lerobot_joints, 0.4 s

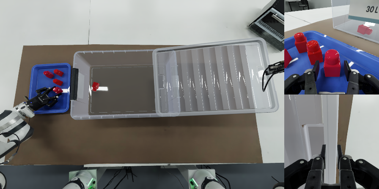R joints -15 19 -3 -79 -6 101 -18, 640 -630 259, 0 -12 -99, 4 -99 12, 21. L joints 23 27 8 -120 -90 109 145, 602 555 23, 65 -68 -34, -72 -69 0, 56. Camera 427 10 879, 17 -1 -99, -1 -100 1
{"right_j1.pos": -15.3, "right_j2.pos": 19.1, "right_j3.pos": -3.5, "right_j4.pos": -78.8, "right_j5.pos": -6.0, "right_j6.pos": 101.0, "right_j7.pos": -17.8, "right_grip.pos": 23, "left_j1.pos": 22.6, "left_j2.pos": 26.6, "left_j3.pos": 8.0, "left_j4.pos": -120.4, "left_j5.pos": -89.8, "left_j6.pos": 109.0, "left_j7.pos": 145.1, "left_grip.pos": 63}

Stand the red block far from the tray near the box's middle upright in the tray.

{"right_j1.pos": -15.3, "right_j2.pos": 19.1, "right_j3.pos": -3.5, "right_j4.pos": -78.8, "right_j5.pos": -6.0, "right_j6.pos": 101.0, "right_j7.pos": -17.8, "right_grip.pos": 0, "left_j1.pos": 21.9, "left_j2.pos": 23.4, "left_j3.pos": 8.1, "left_j4.pos": -121.6, "left_j5.pos": -88.4, "left_j6.pos": 110.7, "left_j7.pos": 142.4, "left_grip.pos": 64}
